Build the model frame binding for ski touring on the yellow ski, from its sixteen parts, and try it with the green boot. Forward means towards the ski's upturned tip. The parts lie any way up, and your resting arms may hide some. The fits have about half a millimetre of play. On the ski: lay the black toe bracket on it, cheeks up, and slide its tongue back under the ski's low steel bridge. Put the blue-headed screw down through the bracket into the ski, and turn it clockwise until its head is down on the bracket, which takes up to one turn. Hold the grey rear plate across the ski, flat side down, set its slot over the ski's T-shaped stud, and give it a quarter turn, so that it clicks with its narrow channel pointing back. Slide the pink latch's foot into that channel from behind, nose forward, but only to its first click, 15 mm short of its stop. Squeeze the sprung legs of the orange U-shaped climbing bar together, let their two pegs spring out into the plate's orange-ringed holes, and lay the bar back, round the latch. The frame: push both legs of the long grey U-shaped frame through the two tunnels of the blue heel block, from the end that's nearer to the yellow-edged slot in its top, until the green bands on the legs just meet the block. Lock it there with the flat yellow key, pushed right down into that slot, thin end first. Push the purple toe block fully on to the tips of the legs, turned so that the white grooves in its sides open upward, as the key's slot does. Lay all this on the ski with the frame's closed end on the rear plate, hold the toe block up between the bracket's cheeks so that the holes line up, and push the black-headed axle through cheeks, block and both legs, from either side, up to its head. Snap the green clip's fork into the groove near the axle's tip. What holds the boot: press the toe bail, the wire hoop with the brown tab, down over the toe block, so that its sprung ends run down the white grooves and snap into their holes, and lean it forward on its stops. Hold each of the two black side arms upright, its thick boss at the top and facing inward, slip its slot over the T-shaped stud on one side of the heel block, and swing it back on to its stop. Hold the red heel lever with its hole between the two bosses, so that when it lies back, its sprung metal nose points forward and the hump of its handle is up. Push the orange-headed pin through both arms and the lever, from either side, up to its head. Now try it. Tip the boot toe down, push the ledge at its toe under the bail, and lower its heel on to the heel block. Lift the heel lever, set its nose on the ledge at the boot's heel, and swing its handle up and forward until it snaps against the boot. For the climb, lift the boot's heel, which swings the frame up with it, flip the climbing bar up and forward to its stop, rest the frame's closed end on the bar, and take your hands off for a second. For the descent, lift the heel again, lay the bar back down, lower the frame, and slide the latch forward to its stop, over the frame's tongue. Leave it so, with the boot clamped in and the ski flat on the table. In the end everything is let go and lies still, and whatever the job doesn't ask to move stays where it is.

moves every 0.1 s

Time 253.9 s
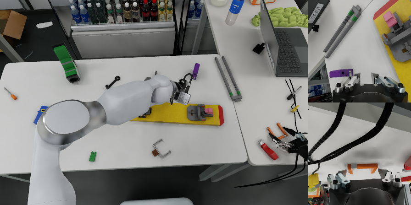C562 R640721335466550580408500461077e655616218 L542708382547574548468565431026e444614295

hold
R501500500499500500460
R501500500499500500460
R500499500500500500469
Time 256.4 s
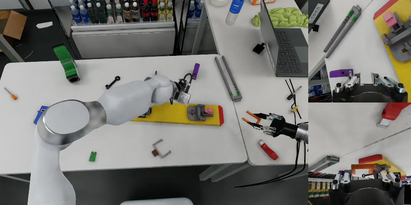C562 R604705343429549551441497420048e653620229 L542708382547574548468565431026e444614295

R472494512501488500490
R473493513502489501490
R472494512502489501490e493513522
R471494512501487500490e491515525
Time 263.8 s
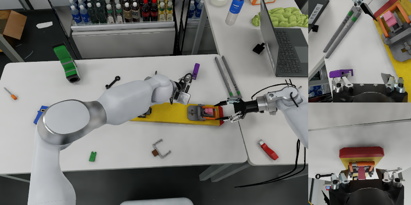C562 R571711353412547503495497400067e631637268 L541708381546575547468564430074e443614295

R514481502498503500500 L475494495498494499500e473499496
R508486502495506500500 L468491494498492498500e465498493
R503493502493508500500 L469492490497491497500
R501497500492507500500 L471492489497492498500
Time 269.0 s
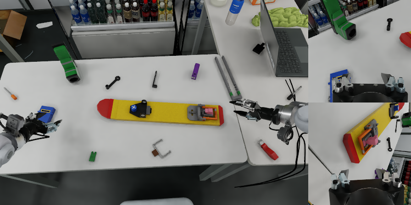C562 R590708358435557550450418528067e648623245 L392703342515573567591515462074e369616210

R501501499496505503500e501494499 L475502496500494496500
R502501500495508504500e501494498 L469504494500492494500
R503501500494509504500 L460506492500490494500
R501500499496506503500 L475505494499494497500
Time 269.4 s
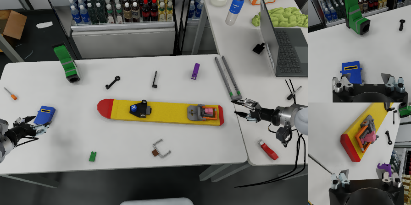C562 R591709358437557553458418539067e648622244 L381704340514572568596508472074e369618205

R501500499496506503500 L476508497499494496500
R503500500494509505500 L471511498500492494500
R503501500495509505500 L465515496499491495500
R503502500494511506500 L482520505498495497500
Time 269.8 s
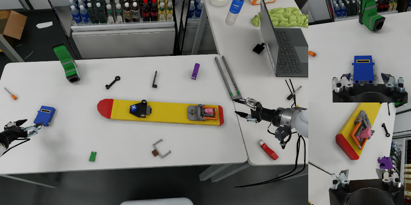C562 R593708359441557557470419550067e649622242 L371708340513570570598500482074e369617206

R503503499492514508500 L496523516
R504503499492514509500 L501516510
R504502498492514509500 L496509499
R504502499492514509500 L496504498e500496503
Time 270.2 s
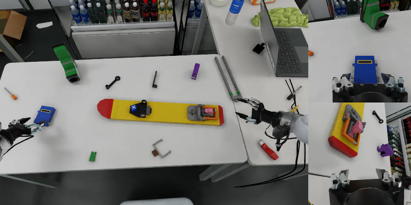C562 R595709359447557563493423564067e650622239 L372712343513571569598500482074e369614214

R503501499493514509500 L498503499e500496503
R503502500493514509500 L498501499
R503502499493514510500 L498500500
R503502499494514511500
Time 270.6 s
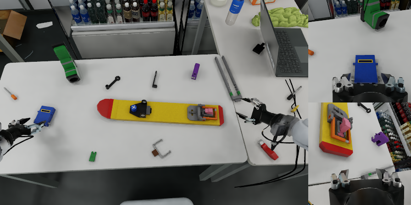C562 R597709360453556568519431570067e651621237 L371713343512571569598500482074e369614215

R503502499494514511500
R503502500494514510500
R503501500494514510500
R503502500495513511500
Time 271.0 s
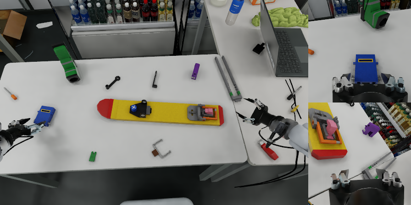C562 R599710360460556573544442569067e651621235 L371713343512571569598500482074e369613215

R503502500496513512500
R504502500495514511500
R504502500495514511500
R503501500496514512500
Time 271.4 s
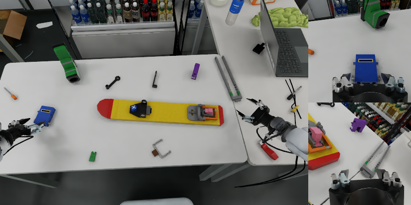C562 R602710361467555577567456560067e652622234 L371713343512571569598500482074e369613215

R503503499496514512500
R503502500497513512500
R503502501497513512500
R503502501497514512500
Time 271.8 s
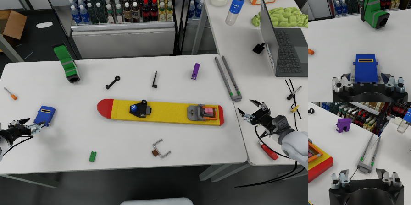C562 R604710362474553581585473545067e652623233 L371713343512571569598500482074e369613215

R502502501498513513500e500507498
R500503501498513513500e499508499
R502504502498513513500
R497503503499512513500
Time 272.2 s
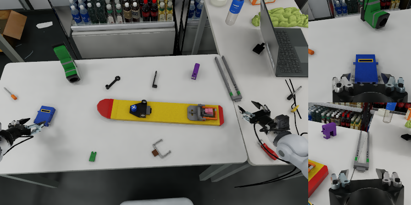C562 R606711363481551584596491527067e651625233 L371713343512571569598500482074e369613215

R498503504500513513500
R495505506500507508500
R494507508
R498505509
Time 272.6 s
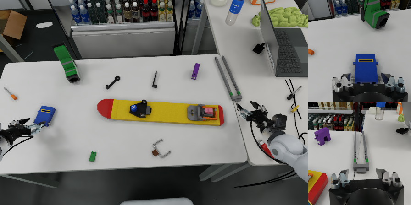C562 R605713365484550585598500519067e650627236 L371713343512571569598500482074e369613215

R499505508
R498504507
R498504507
R498504507
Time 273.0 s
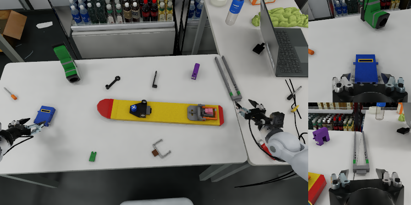C562 R604714368484550585598500519067e649628238 L371713343512571569598500482074e369613215

R499504505
R499502502
hold
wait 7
R498503506 L501505504
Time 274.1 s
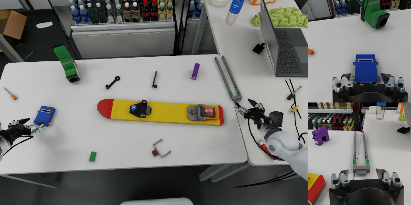C562 R604715369484550585598500519067e649630240 L371713343512571569598500482074e370613216

R497507512 L503510509
R497509516 L504516510
R499509516 L502517509
R500507514 L501515508
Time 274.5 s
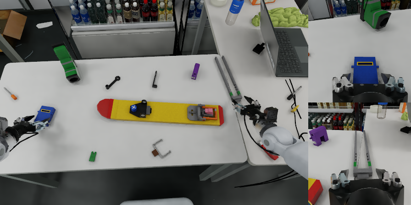C562 R602719375483550585598500519067e646632245 L373717348513571570598500482074e371611225

R501505508 L500510505
R501504506 L500508503
R500504507 L500508504
R499504507 L501507505
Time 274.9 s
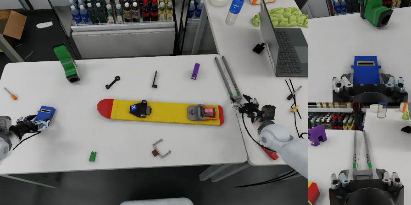C562 R602720378484550585598500519067e645634248 L373720350512571569598500482074e372611230

R500504506 L501506504
R500503504 L501505503
R500502504 L501505503
R500503505 L501505504
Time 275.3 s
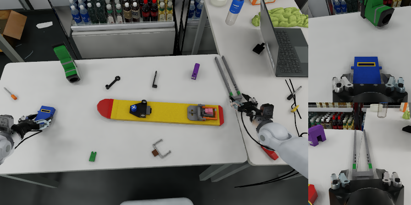C562 R602722380484550585598500519067e643635249 L373722352512571569598500482074e373611233

R500502504 L501504502
L501502500
hold
hold
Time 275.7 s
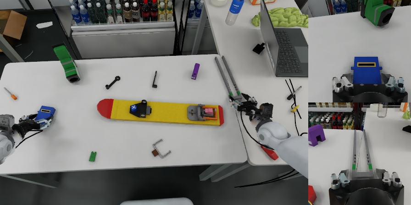C562 R602722381484550585598500519067e643636250 L373723353512571569598501482074e373611234

R500500500500500500467 L501501499500500500471
R500500500500500500467 L501501499500500500471
R500500500500500500477 L501501499500500500480
R500500500500500500487 L501501499500500500486
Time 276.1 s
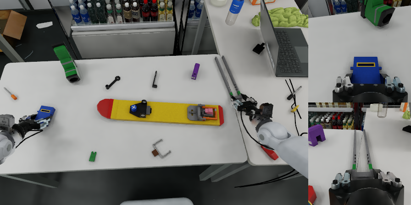C562 R602722381484550585598500519048e643635250 L373722353512571570598501483060e373611233

R500500500500500500487 L501501499500500500486
R500500500500500500487 L501501499500500500486
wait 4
R500488500 L500489500
R500475500 L500479500
R501465488501496500490 L509469502502504499490
R501462477501491501490 L521467502503508499490
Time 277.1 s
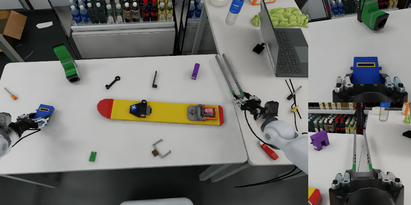C562 R602713377480550584597500523048e646631245 L376715352515571569598501478060e372610229

R503474468500489500490 L528476501503509499490
R503483467501489500490 L531485500503509499490
R501489466500490500490 L531491499503510500490
R503489466500490500490 L530492499503510500490
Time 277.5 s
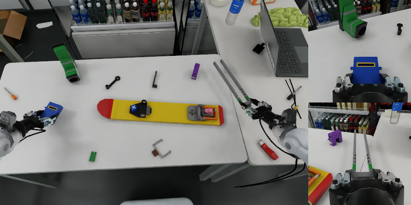C562 R604707365469551580593500536048e651624233 L387711351524569568594501466060e371610226

R502488466501490500490 L531492499502509499490
R504489466501490500490 L531492500502509499490
R503490465500490500490 L532491500502510500490
R504491465500490500490 L531492499502510500490
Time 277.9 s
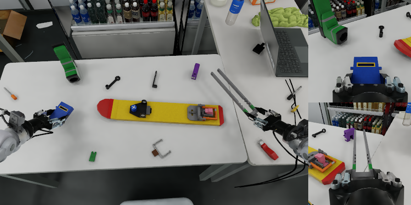C562 R605703349455550574585501552048e654618221 L401709350534567565588502452060e371609227

R503491466500490500490 L531492500502510500490
R503492466500490500490 L531493499502510500490
R503492465500490500490 L532492499502510499490
R504492465500490500490 L531493499502510499490
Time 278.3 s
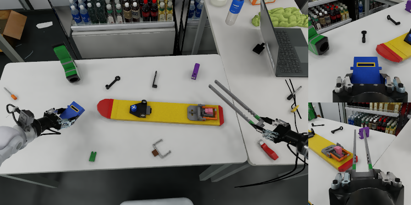C562 R607699334444550566576501565048e655614213 L414707349544566561580502440060e372608230

R504492465500490500490 L531494499501510500490
R504493465500490500490 L531494499501510500490
R505493465500490499490 L532492499502511500490
R505493466500491499490e498484488 L531494499501510500490
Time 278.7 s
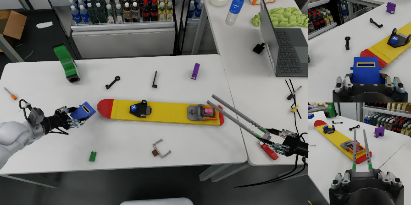C562 R608696319434550556565501576048e654610206 L427705348553565554570503428060e374606235

R504492466501491500490e498483490 L531494499501510500490
R503493464500490500490 L532493499501510500490
R502493466499490499490 L533493498501511500490
R500492468500490499490 L536493498501512500490
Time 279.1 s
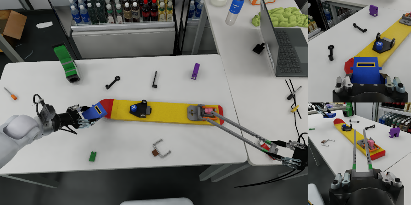C562 R609693305426550545553501585048e654604202 L440704347561565546558504418060e376604242

R498493475501492500490 L529494500501510500490
R490497492500496500490 L529494500501510500490
R482499505 L531495500501510500490
R480498508 L529494500501509500490
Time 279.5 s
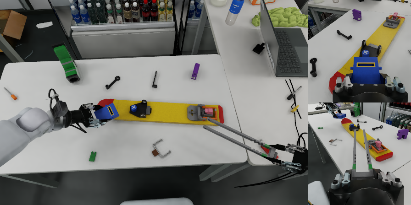C562 R605692302424551541548501588048e653604200 L454702346567565536545504411060e380602250

R488498504 L529494500501510500490
R496498501 L532494500501511500490
L529494500501509501490
L528494500501509501490
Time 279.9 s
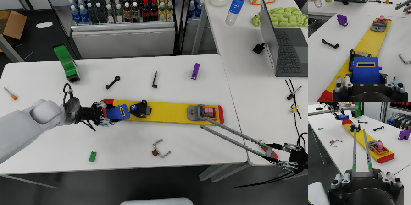C562 R603692302424551541548501588048e654604201 L466701344571565526531504405060e385601257

L532494499500511500490
L530494501501510500490
L529494502501509500490
L532494500500510501490
